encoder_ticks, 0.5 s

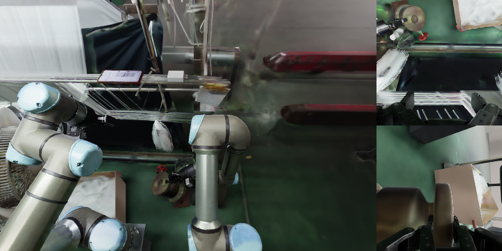R joints 90 -36 130 -162 -35 -20, 351 103 226, -22 82 -52, -3 53 85, 29. L joints 72 -128 112 -103 -81 -14, 367 315 799, 48 2 -88, 1 100 3, 88. Camera -83 -64 1341, 63 4 -77, 3 -100 -2
3071,1640,3522,208,1652,1823,29,2869,597,3324,882,1124,1890,88

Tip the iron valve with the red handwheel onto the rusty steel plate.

3058,1642,3517,245,1657,1783,0,2869,597,3324,882,1124,1890,88
